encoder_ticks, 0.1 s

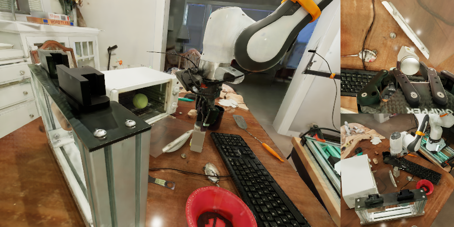R joints 20 14 -11 -133 5 146 154, 518 75 104, 0 0 -100, 51 -86 -1, 44. Camera 466 588 384, 28 -85 -45, -93 -36 11
2271,2202,1921,540,2105,3712,3795,44

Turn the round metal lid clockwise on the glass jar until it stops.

2284,2171,1908,543,2085,3678,3842,3
